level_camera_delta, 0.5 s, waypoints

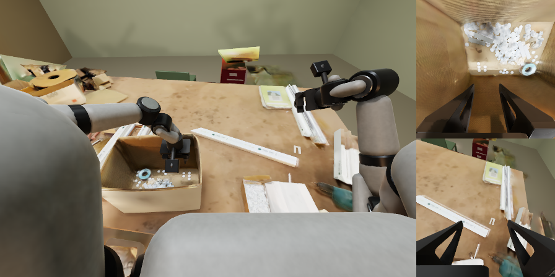R 366 315 492, 12 65 75, 98 -21 2, 89. L -116 504 366, -2 100 -1, -100 -2 -3, 49. Base. Camera 659, 0 72 70, 100 0 0

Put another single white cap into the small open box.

R500500500500500500500 L513619498499500500502 B500500500
